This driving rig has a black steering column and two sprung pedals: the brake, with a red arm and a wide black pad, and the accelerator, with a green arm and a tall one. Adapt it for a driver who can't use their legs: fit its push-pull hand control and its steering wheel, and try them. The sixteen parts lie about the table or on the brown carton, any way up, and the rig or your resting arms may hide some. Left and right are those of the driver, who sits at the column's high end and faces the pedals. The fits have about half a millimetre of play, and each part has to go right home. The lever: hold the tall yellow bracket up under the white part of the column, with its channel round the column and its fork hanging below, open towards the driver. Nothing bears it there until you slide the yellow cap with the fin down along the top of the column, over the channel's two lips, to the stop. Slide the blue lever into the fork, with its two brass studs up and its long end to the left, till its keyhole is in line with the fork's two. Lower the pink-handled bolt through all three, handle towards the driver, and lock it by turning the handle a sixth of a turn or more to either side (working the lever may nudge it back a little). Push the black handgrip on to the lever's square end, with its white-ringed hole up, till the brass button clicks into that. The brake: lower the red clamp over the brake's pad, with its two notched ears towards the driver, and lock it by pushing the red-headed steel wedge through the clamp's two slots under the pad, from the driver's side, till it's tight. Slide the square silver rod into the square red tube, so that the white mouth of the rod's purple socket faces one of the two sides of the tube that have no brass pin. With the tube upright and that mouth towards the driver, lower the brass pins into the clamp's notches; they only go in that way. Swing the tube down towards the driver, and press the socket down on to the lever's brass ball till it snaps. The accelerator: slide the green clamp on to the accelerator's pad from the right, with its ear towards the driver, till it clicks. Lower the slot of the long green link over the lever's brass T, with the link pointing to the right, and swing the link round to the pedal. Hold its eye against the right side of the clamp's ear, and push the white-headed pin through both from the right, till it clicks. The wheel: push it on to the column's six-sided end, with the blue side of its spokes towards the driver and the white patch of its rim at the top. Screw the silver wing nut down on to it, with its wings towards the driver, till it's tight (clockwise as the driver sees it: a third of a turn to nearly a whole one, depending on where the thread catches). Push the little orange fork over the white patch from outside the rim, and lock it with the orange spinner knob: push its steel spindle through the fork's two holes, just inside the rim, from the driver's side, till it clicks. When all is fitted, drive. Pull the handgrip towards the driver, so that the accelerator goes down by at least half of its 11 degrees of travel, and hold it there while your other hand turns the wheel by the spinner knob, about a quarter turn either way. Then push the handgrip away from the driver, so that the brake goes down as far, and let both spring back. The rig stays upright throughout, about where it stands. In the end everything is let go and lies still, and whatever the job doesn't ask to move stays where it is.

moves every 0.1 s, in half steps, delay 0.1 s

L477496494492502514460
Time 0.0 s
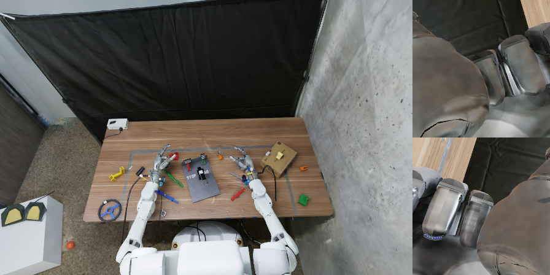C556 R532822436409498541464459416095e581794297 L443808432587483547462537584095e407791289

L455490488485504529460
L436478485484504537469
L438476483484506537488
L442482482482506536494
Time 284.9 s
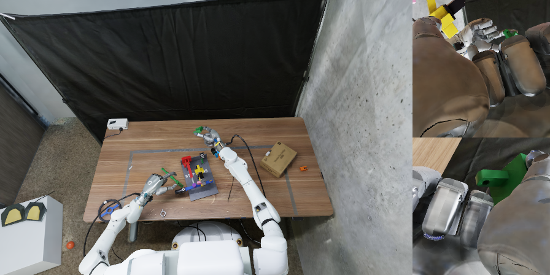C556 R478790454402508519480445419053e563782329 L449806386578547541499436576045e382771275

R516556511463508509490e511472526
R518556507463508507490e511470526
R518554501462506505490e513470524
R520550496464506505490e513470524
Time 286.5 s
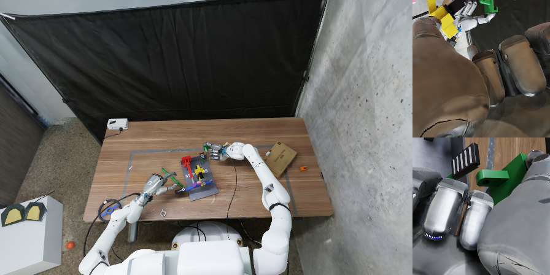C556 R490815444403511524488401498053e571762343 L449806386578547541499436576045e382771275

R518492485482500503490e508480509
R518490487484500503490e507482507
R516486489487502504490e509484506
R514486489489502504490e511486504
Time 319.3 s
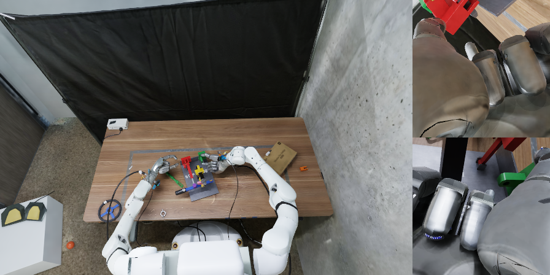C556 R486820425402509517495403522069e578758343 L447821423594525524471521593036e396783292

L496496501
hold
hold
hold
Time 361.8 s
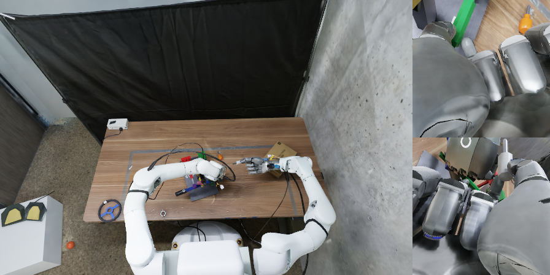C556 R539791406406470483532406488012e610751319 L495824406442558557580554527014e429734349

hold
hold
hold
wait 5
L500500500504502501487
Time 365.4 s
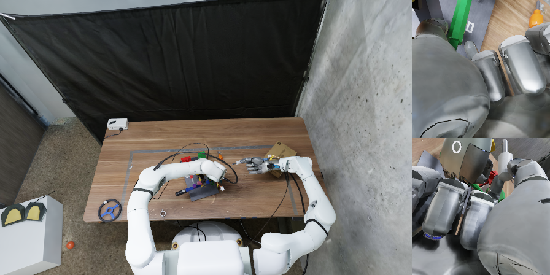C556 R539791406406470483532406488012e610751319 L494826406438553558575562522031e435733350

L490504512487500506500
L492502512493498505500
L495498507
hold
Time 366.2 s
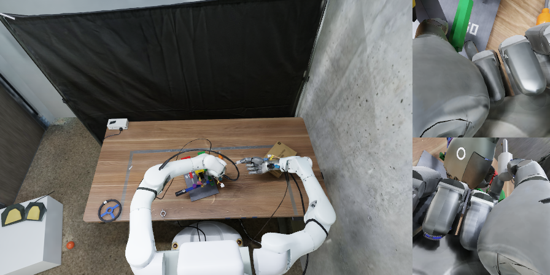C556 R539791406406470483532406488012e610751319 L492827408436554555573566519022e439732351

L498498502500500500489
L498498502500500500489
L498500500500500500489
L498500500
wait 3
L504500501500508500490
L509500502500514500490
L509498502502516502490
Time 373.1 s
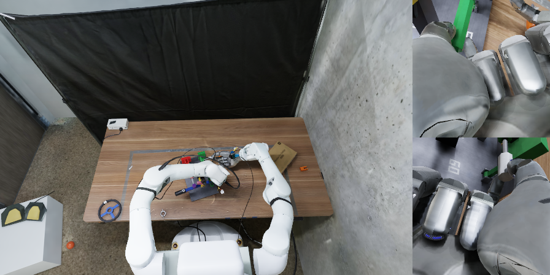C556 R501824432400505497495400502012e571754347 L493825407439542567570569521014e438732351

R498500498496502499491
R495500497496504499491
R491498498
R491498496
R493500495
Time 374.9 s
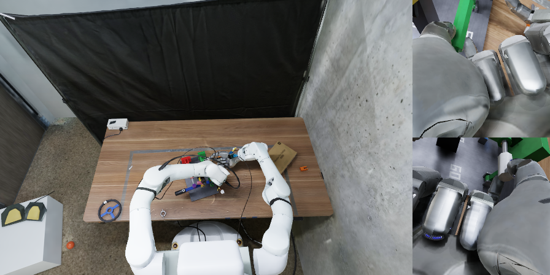C556 R499824432400506498494400505012e570755347 L493825407438542566570569521014e438732351

hold
R498500500500502498491
R494500499498502498491
R491500498
R491500498
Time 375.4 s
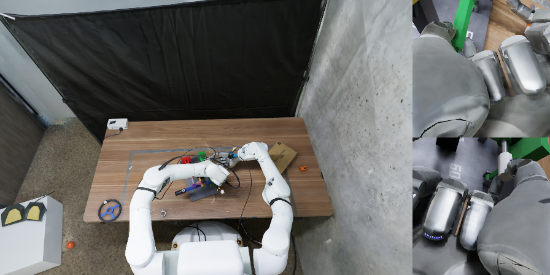C556 R499824432400507499493400505012e570755347 L493825407438542566570569521014e438732351

R487500496
R485500495
R484500493
R500500500
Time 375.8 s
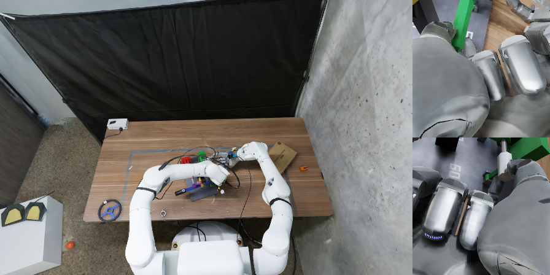C556 R498824432400507500493400506012e570755347 L493825407438542566570569521014e438732351

R500500500
hold
hold
hold
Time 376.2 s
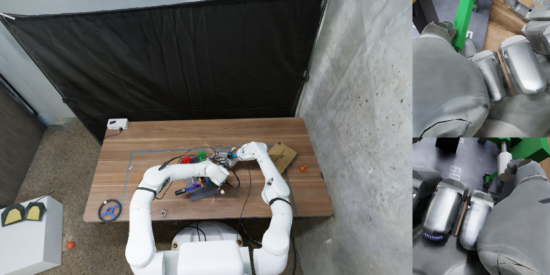C556 R498824432400507499493400506012e570755347 L494825407438542566570569521014e438732351

hold
R498500498500504500491 L498502502
R498498498500506498491
R500498498
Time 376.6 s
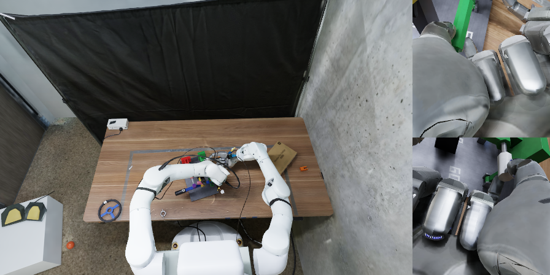C556 R497824431400507501493400506012e570756347 L493825407438542566570569521014e438732351

R498500498
hold
R498500498
R496498499
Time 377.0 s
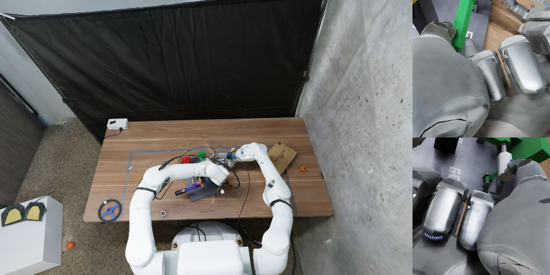C556 R497824431400508502492400506012e571757346 L493825407438542566570569521014e438732351

R496498499e505490503
R493500497e505488503
R495500497
R495500497
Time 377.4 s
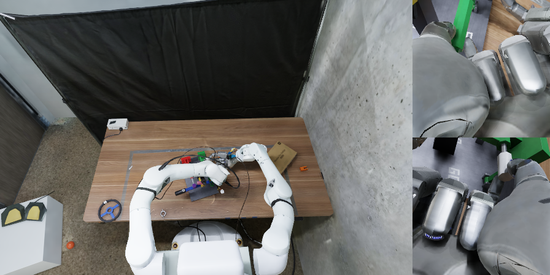C556 R497824431400507502493400506012e572756346 L493825407438542566570569521014e438733351

R495500497
R495500497
R495500497
R495500497
R495500497
R495500497
R495500497
R497498496498502500491 L500498500
R497498496
R495498495
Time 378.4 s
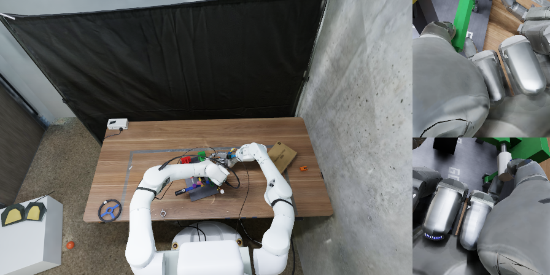C556 R497824431400508503492401506012e573756346 L493825407438542566570569521014e438733351

R495498495
R493498495
R491498496
R491498496
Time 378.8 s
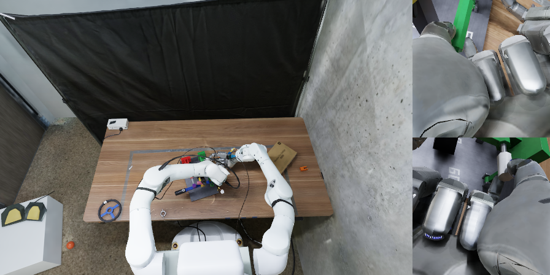C556 R497824431400508503492401506012e573756346 L493825407438542566570569521014e438733351

R489498494
R489498494
R487498494e504492501
R489500494e505492503
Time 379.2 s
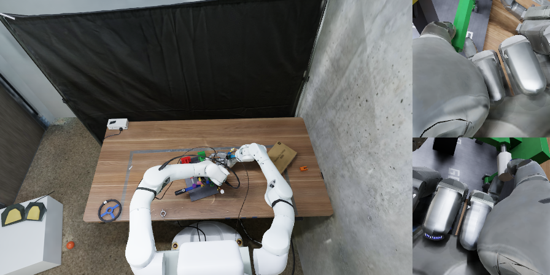C556 R496824431400508504492401507012e573756346 L493825407438542566570569521014e438732351

R493500495
hold
hold
hold
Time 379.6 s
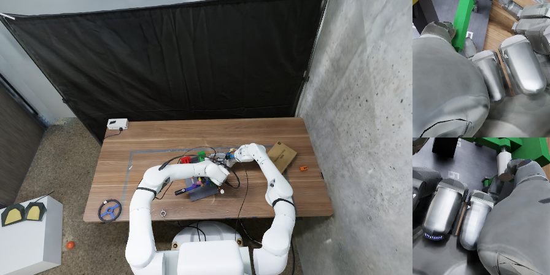C556 R495824431400508503493400506012e573755346 L493825407438542566570569521014e438732351

hold
L500500500500500500528
L500500500500500500528
L500500500500500500520
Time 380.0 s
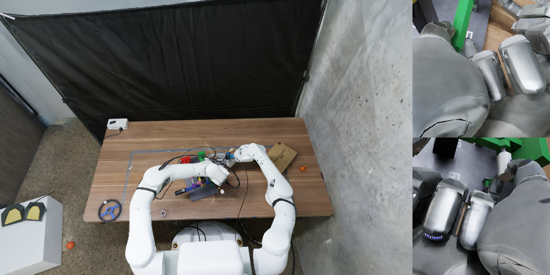C556 R495824431400508503492401507012e573755346 L493825407438542566570569521025e438732351

hold
L507494493
L514488485
L516490485
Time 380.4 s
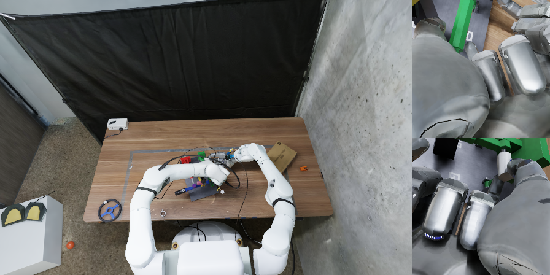C556 R495824431400508503493401507012e573755346 L494824406438542566569569521036e439732351

L516490487
L512492488
L514492487
L512492490
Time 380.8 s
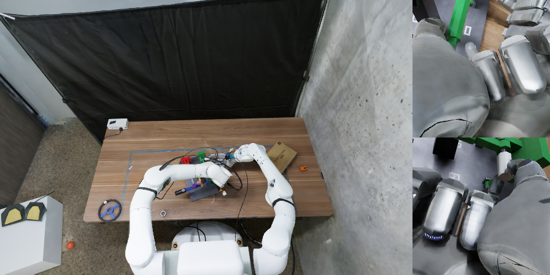C556 R495824431400508503493401507012e573755346 L496823404438542566569569521036e439732351

L512492490
L512492490
L512492490e509480502
L509494494e509482502
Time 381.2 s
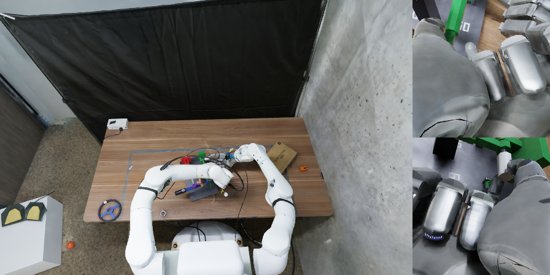C556 R495824431400508503493401507012e573755346 L498821402438543566570569521036e440732351

L500496500
hold
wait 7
L501490494490494488500
L501482486478488478500
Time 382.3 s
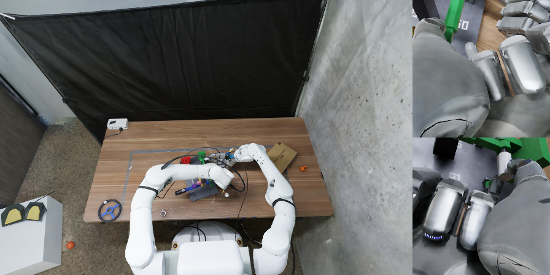C556 R495824431400508503493401507012e573755346 L499821401439544565570568520036e440729351

L500470490475486472500
L501468492477484472500
L499470492477484472500
L500472490475486472500
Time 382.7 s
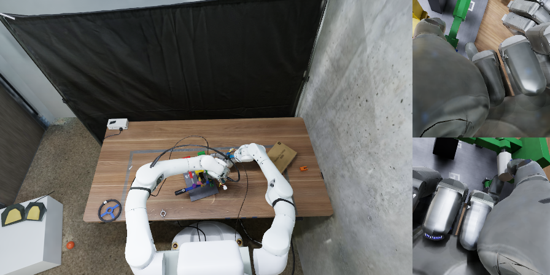C556 R495824431400508503493401507012e573755346 L499817397443566550580558516036e432727351

L499472492475484472500
L499470494475484472500
L501466496477482472500
L504464499477482472500
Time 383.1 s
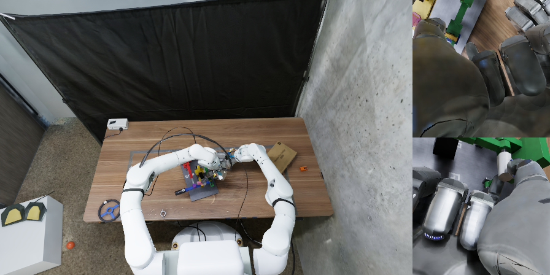C556 R495824431400508503493401507012e573755346 L499812394453583530589544515036e425725349

L507462503477482472500
L507460505477480472500
L505458507477480474500
L505458507477480474500
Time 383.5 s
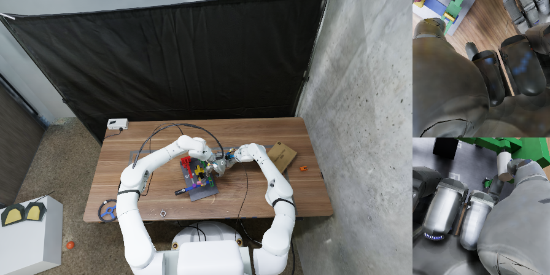C556 R495824431400508503493401507012e573755346 L501804393468594510593529520036e420725348

L507458507477480472500
L505460505477480472500
L504466511477478474500
L505470515479478473500
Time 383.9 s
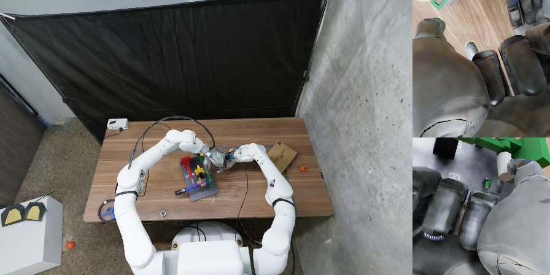C556 R495824431400508503493401507012e573755346 L503795393487599490594515529036e417727347

L506472519479476473500
L506474519479476473500
L506476523479476475500
L506478523479476475500
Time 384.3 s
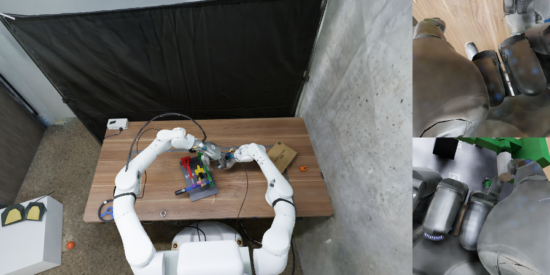C556 R495824431400508503493401507012e573755346 L505789396508596475590504543036e414730346

L504478524479474473500
L502478524479474473500
L489482530479474475500
L481484538479474475500
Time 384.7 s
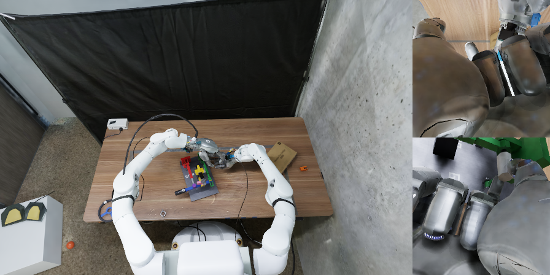C556 R495824431400508503493401507012e573755346 L506784400530588464582495557036e411735344

L466488547480470477500
L460490550482470477500
L457490553482470477500
L459490552482470477500
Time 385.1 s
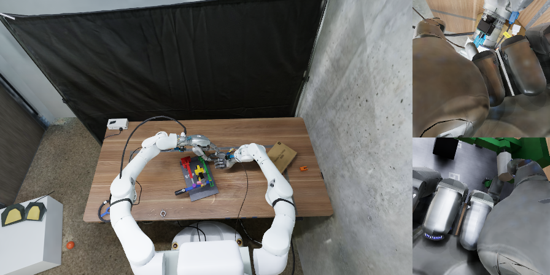C556 R495824431400508503493401507012e573755346 L501780409551576461568491573036e407739341

L456494551482468479500
L454498547482470479500
L450514538482470479500e472538467
L447530534482468481500e466542461
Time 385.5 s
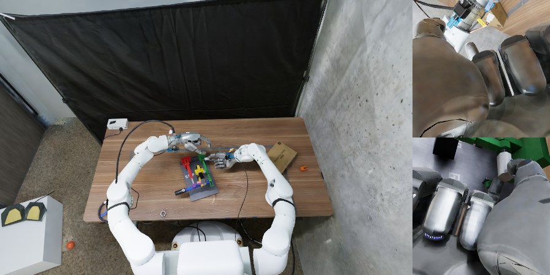C556 R495824431400508503493401507012e573755346 L492778419570562465550492586036e402744337

L442542527482466481500
L441546523484466481500
L463534511490480490500
L465534510490480490500
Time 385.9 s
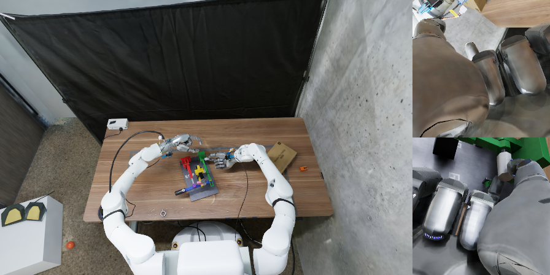C556 R495824431400508503493401507012e573755346 L482785425583550476529497596036e396751329

L457530520489474484500
L462532513490480490500
L464542503490482492500
L458540502490478488500
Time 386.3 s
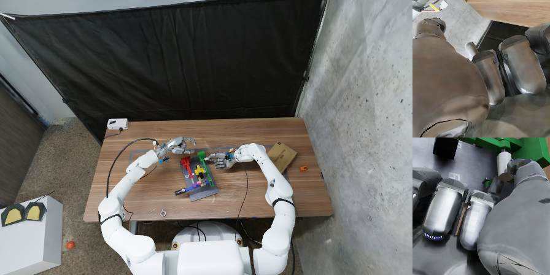C556 R495824431400508503493401507012e573755346 L474790428590542486515501599036e393754324

L455546500488478490500
L458552491490480492500
L457552488492478491500
L450564483490476492500
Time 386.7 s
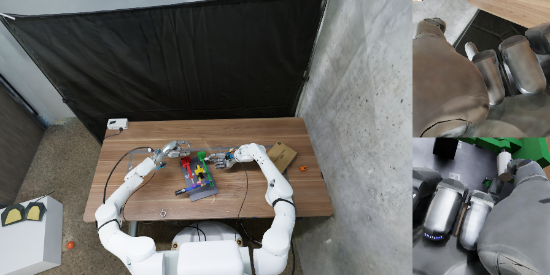C556 R495824431400508503493401507012e573755346 L466797429594534498500506600036e390757318

L467548484493486495500
L468546483493486495500
L459546489493480493500
L448560485490476492500
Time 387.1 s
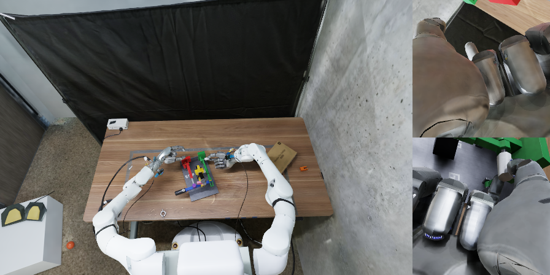C556 R495824431400508503493401507012e573755346 L458806427595530509487511599036e388760313

L468548483493486495500
L479548486493488495500
L483544495495484493500
L482550493493482493500
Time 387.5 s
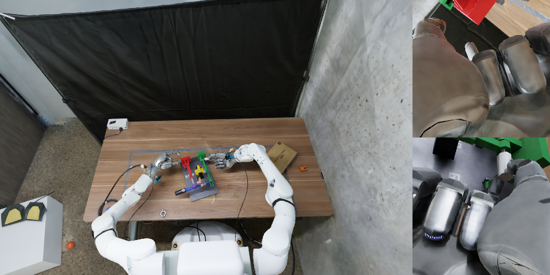C556 R495824431400508503493401507012e573755346 L451815425594527519476516596036e387763308

L488544492493486495500
L495526493495494497500
L510514498e509516494
L517508505
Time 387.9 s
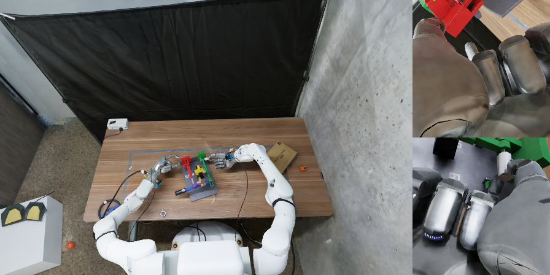C556 R495824431400508503493401507012e573755346 L449821424593525525470521593036e388766307

L518506507
L515504505
L511504506
L513504506
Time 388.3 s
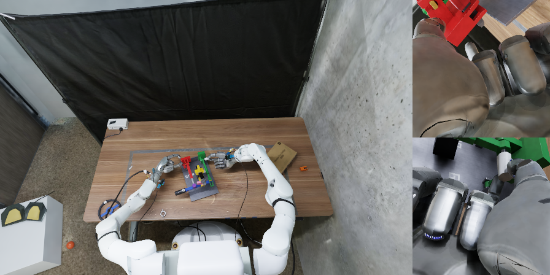C556 R495824431400508503493401507012e573755346 L453822425594525525470521593036e389768307

L513504506
L509502504
L503500504
hold
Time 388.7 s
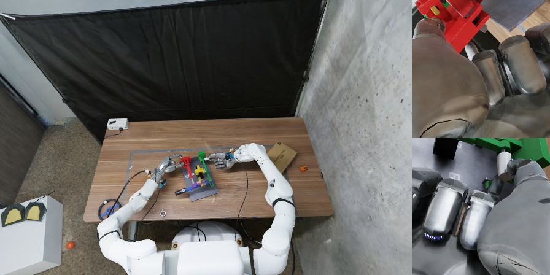C556 R495824431400508503493401507012e573755346 L455823426594525525470521593036e390769308

hold
hold
L500500502502498500463
L500500500500500500463
L500500498500500500487
